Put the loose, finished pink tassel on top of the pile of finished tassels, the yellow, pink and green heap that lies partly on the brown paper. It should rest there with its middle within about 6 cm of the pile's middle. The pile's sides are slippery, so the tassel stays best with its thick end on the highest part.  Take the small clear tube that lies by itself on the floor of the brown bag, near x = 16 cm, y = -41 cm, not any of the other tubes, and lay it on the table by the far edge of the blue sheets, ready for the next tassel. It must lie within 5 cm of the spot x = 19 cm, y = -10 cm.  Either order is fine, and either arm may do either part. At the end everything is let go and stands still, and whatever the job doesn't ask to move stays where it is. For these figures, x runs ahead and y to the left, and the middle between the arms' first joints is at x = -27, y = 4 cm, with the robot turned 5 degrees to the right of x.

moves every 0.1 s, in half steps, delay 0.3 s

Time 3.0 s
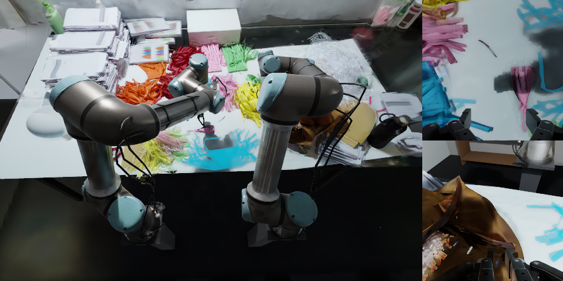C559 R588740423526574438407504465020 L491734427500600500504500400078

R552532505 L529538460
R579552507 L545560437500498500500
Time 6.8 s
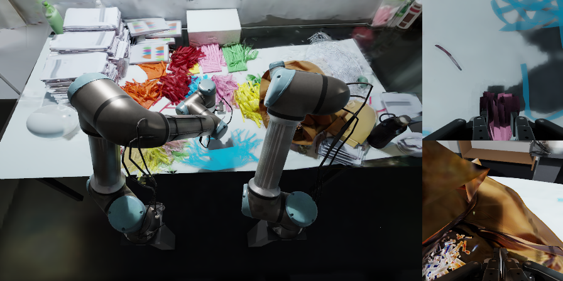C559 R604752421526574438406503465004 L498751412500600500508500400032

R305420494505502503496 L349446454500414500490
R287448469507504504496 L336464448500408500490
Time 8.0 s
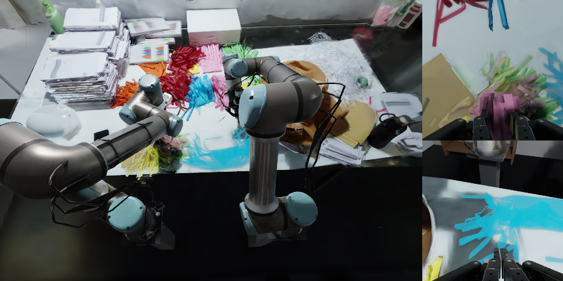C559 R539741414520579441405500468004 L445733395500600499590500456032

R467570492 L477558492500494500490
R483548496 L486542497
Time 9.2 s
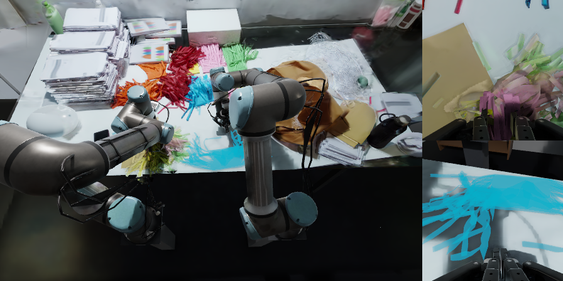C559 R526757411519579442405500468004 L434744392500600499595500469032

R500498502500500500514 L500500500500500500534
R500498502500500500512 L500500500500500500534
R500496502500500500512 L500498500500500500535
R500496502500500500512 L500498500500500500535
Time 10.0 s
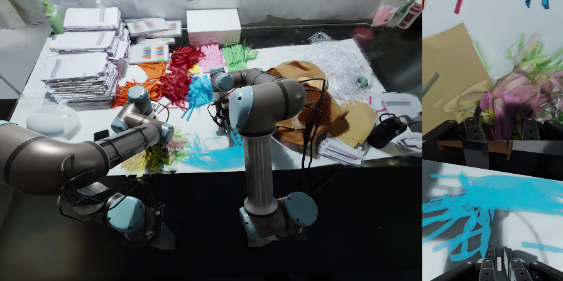C559 R526756411519579441405500468016 L434744392500600499595500469057

R490392531502500500540 L500374500502500500521
R490380532502500500540 L500360500500500500521
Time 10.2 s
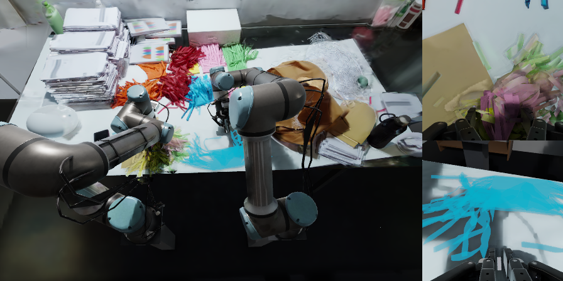C559 R526755411519578441405500468016 L434742392500600499595500469067

R491396529502500500540 L502380500500500500512
R492416523502500500540 L502404500
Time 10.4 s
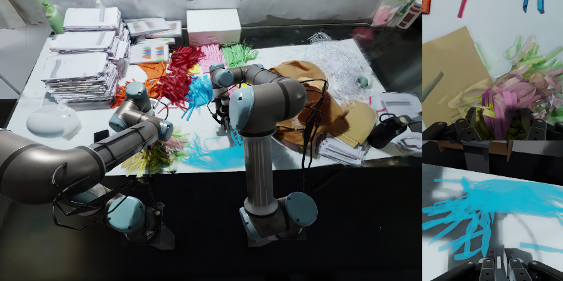C559 R526751412519578441405500468020 L434737392500600499595500469071

R494444515500500500533 L500436500
R498466510500500500532 L500462500
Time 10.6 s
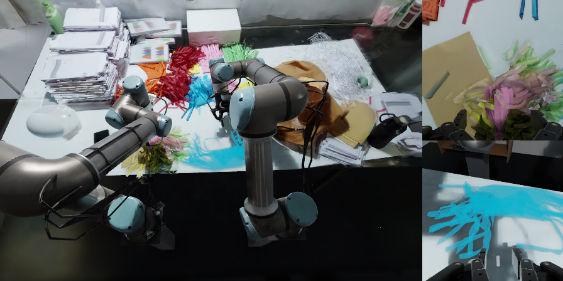C559 R525744414519579441405500468047 L434729392500600499595500469088

R499480504500500500528 L502478500
R500490502500500500517 L502488500
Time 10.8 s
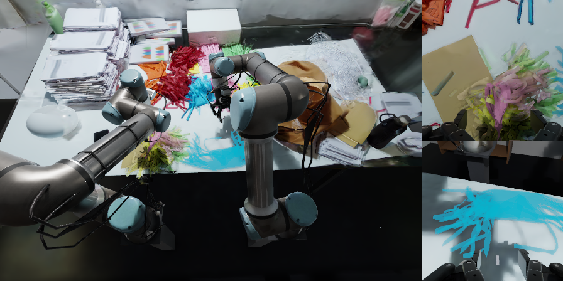C559 R525739416519579441405500468057 L434723392500600499595500469088

R500494500 L501494502
R500496500
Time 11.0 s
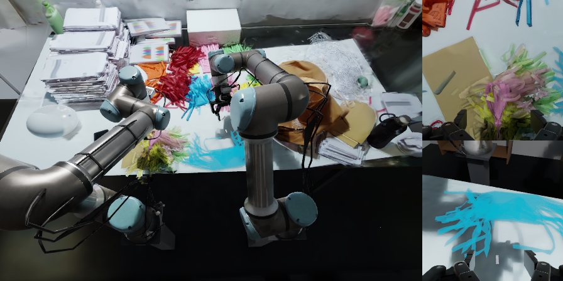C559 R524736416519579441405500468077 L434720392500600499595500469088

hold
hold
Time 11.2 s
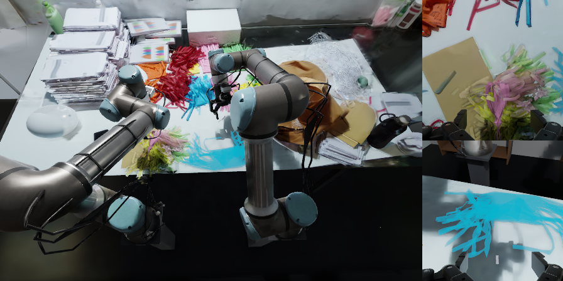C559 R524736416519578441405500468087 L434719392500600499595500469088

hold
hold
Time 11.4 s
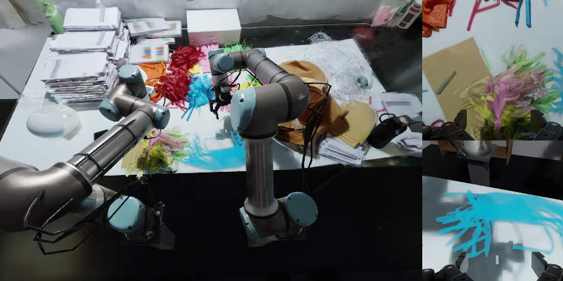C559 R524735416519578441405500468087 L434719392500600499595500469088

hold
hold
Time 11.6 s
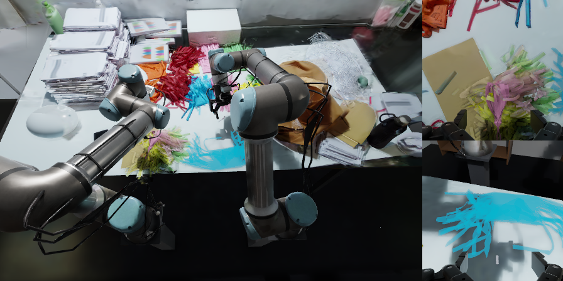C559 R524735417519579441405500468087 L434719392500600499595500469088

hold
hold
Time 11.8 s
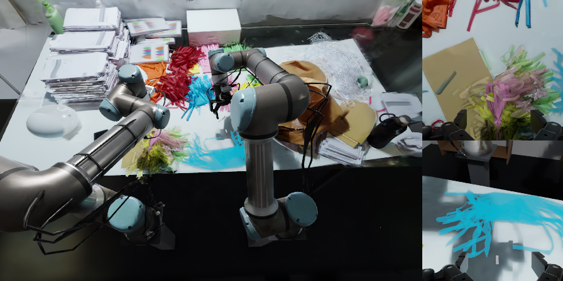C559 R524735417519579441405500468087 L434719392500600500595500469088

hold
hold
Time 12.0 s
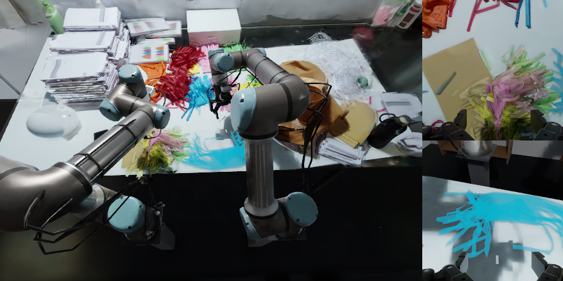C559 R524735417519579441405500468087 L434719392500600500595500469088

hold
hold
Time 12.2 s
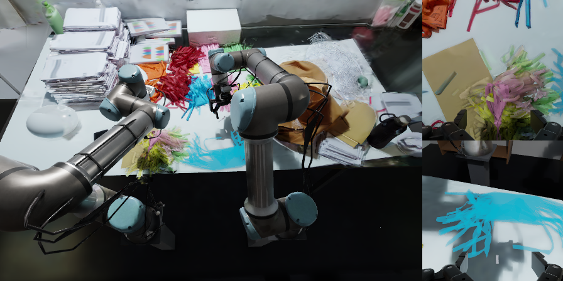C559 R524735417519579441405500468087 L434719392500600500595500469088

hold
hold
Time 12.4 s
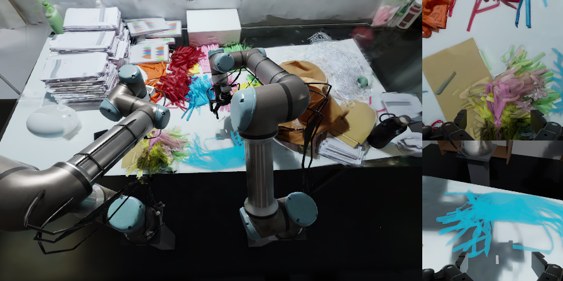C559 R524735417519579441405500468087 L434719392500600499595500469088

hold
hold
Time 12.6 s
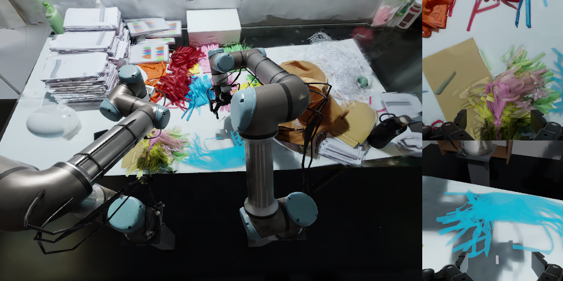C559 R524735417519579441405500468087 L434719392500600499595500469088

done
